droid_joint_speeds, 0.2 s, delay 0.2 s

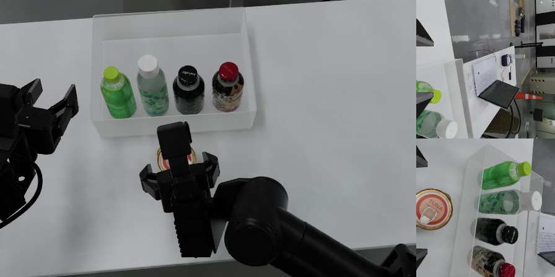R joints -30 -22 54 -106 -80 39 -68, 478 2 147, 70 12 -71, 17 -99 0, 93. L joints -21 48 -33 -109 61 27 26, 590 202 236, 90 -23 -37, -25 -97 1, 56. Camera 156 -32 992, 40 -3 -92, -6 -100 0

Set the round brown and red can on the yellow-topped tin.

[0.00, -0.01, 0.00, -0.01, 0.00, 0.00, 0.00, 0.12, 0.00, 0.00, 0.00, 0.00, 0.00, 0.00, 0.00, 0.47]
